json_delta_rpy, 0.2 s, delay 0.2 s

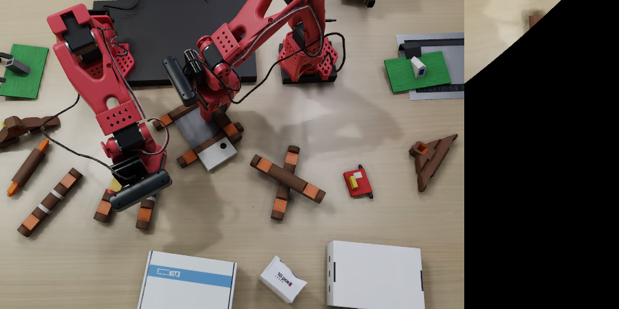R 201 -90 14, 0 -1 -100, -22 -98 1, 19. L 85 16 18, 1 0 -100, -52 85 0, 29. Camera 408 37 641, -36 1 -93, 4 100 -1

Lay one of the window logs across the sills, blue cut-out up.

{"right": {"position": {"x": -0.1, "y": 1.8, "z": 1.0}, "rotation": {"roll": 0.0, "pitch": 0.0, "yaw": -0.1}, "grip": 0.07}, "left": {"position": {"x": -0.1, "y": -1.4, "z": 9.7}, "rotation": {"roll": 1.3, "pitch": 0.6, "yaw": 0.0}, "grip": 0.26}}
